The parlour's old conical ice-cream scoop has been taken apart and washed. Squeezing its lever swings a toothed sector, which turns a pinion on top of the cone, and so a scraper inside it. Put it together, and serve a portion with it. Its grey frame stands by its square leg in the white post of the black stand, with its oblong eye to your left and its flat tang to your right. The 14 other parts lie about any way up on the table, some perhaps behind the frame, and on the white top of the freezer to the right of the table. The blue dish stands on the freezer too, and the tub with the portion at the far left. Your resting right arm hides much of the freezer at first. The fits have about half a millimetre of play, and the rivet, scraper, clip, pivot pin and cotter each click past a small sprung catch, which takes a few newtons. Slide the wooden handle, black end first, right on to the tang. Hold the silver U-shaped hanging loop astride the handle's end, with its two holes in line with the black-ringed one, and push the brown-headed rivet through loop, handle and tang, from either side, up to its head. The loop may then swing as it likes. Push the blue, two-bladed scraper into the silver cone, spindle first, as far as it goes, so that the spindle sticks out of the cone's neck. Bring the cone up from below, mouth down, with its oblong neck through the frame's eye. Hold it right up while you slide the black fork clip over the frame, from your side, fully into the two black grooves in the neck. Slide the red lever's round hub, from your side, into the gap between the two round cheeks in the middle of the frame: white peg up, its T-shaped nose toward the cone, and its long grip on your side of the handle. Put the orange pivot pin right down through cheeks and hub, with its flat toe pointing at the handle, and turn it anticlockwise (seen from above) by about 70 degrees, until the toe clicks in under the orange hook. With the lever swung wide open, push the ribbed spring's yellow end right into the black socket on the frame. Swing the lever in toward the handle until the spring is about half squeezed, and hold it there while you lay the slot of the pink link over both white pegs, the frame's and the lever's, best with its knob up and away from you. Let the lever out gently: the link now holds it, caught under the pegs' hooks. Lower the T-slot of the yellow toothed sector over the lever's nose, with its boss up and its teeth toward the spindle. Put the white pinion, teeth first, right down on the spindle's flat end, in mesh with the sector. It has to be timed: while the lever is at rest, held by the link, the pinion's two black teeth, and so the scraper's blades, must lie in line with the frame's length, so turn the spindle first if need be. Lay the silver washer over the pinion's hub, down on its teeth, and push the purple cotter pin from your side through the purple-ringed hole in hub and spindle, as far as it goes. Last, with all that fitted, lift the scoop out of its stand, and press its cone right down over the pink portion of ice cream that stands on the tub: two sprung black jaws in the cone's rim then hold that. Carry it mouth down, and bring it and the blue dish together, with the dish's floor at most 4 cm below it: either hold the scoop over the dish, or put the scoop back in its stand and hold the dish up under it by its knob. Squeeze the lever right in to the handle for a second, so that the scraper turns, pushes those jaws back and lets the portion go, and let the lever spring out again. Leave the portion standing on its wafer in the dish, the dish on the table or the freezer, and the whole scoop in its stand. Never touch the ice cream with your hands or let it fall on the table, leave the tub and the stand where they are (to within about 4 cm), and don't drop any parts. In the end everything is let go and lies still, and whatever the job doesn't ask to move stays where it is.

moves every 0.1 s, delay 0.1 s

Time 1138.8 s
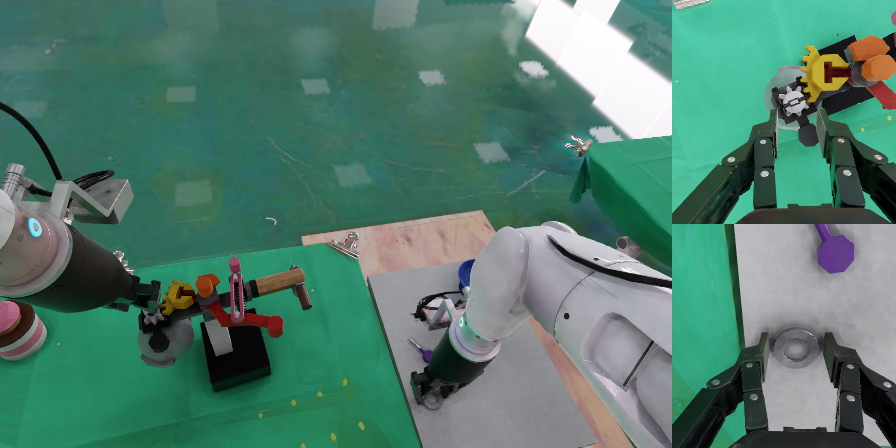C550 R557691313500600501598500521046e564562269 L444627319501594535600501497032e408520247

R502503496
R502503496
R502503496
R502503496
R502503496
R502503496
R502503496
R502503496
R502503496
R502503496
R502503496499500500479
R502503496499500500479
R500504496499500500485
R498502496499500500488
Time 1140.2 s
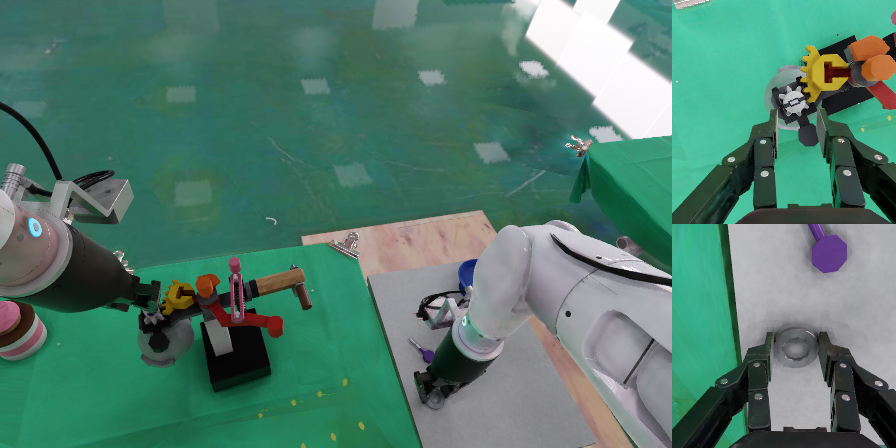C550 R558691313500600501598500521037e565562269 L444627319501594535600501497032e408520247

R498502496500500500488
R498502496500500500488
R498497496e505499499
R498492496e507496500
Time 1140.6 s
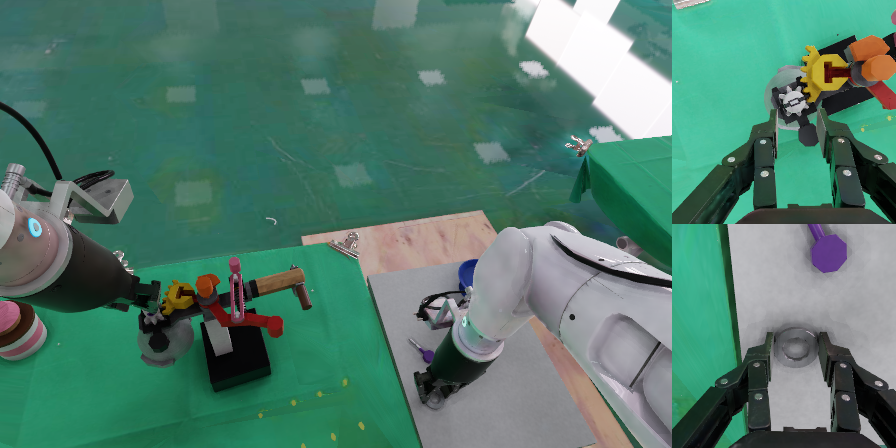C550 R558691313500600501598499521037e565562269 L444627319501594535600501497032e408520247

R500484499
R501478503
R500485504
R500494503
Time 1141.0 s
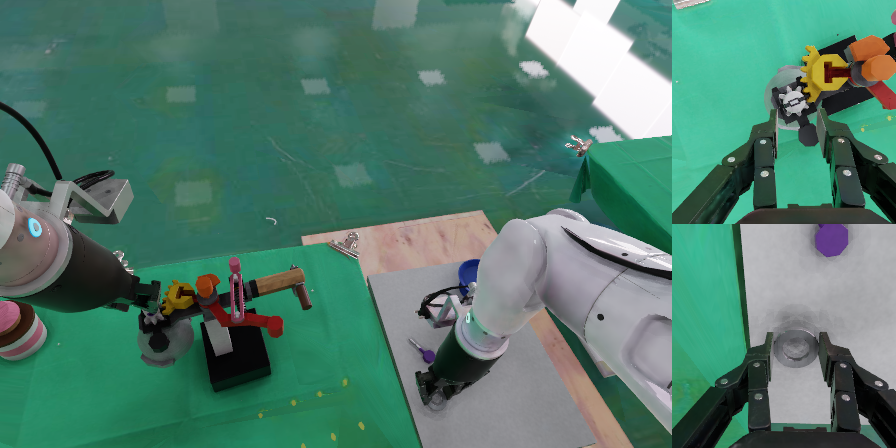C550 R557685311500600500598500521037e571559268 L444627319501594535600501497032e408520247

R499498502
R499499502
R499499502
R498498502
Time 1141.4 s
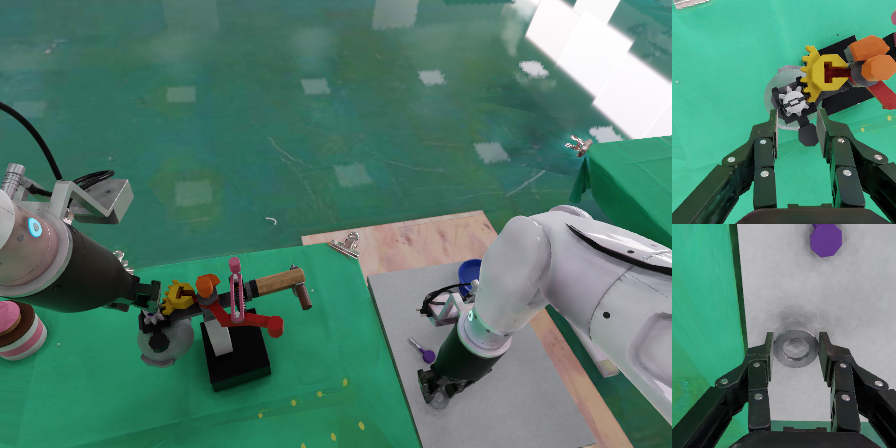C550 R558685312500600500598500521037e571559269 L444627319501594535600501497032e408520247

R498498502
R499499501
hold
hold
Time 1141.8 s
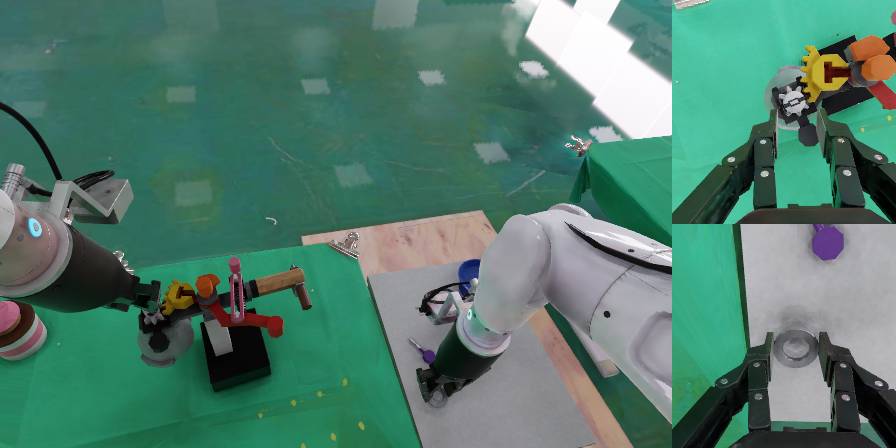C550 R557684312500600501598500521037e571558269 L444627319501594535600501497032e409520247

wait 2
R489490497499498501490 L502500496498495499500
R478481494497497502490 L503500492496490498500
R472475495497497502490 L506500490496488497500
R470475494498497502490 L505499491496488497500
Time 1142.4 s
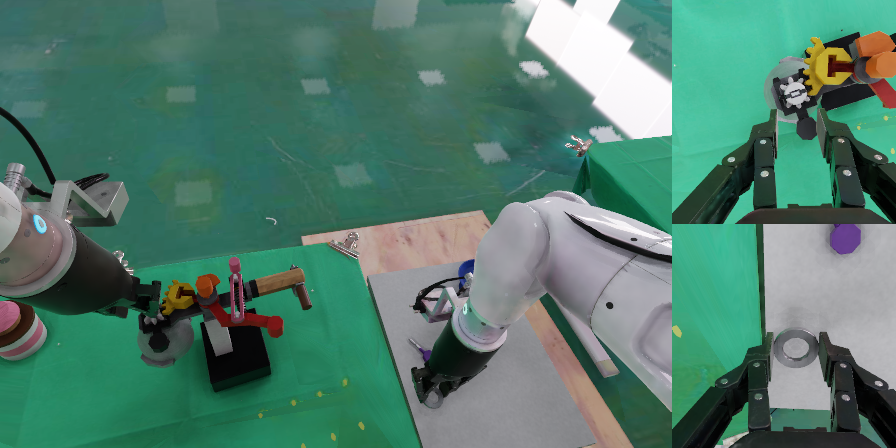C550 R553680310499600498597501523037e571556270 L444627317499595532600499507032e410520248

R469475492498496503490 L505500490495489497500
R472476492497496502490 L505499491496488497500
R473476493498497502490 L506500490496488497500
R468475493498497503490 L505499490496489497500
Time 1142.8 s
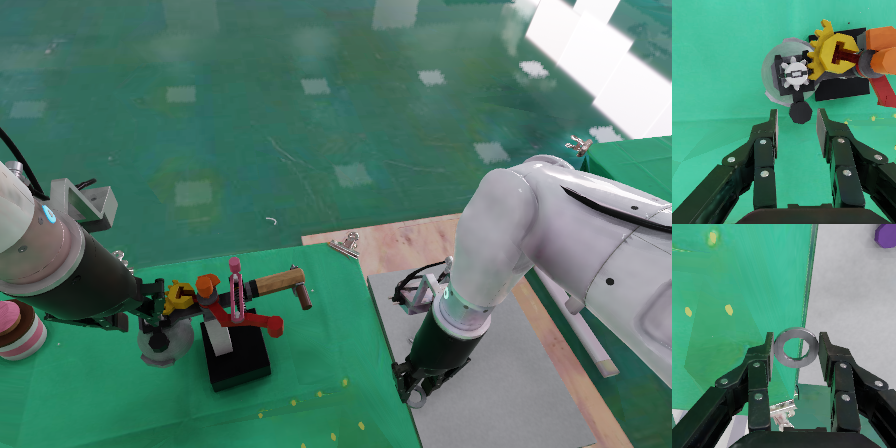C550 R542670307497600494596505527037e569552272 L446627313498597525597495524032e414519250

R471475491498496503490 L505499490495488497500
R470475492498496502490 L505499490495488497522
R469475491498496503490 L507500490496488497522
R469474492498497503490e490481507 L506500490496488497515
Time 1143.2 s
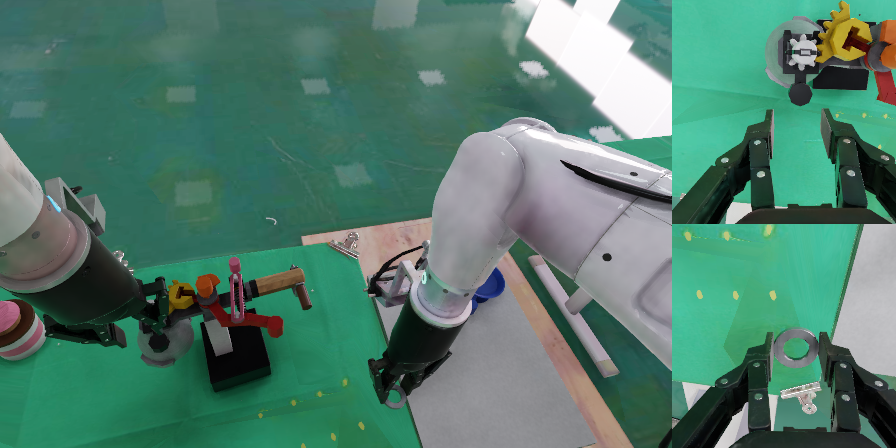C550 R533661304495599491595508530037e566548274 L447627309498598519592494539039e416519251

R470474491498497503490e490478507 L506499490496489497500
R471475492499496502490 L505499490496488496500
R472475491499496502490 L506499490496488496500
R472475490499496502490 L505500490495488497500
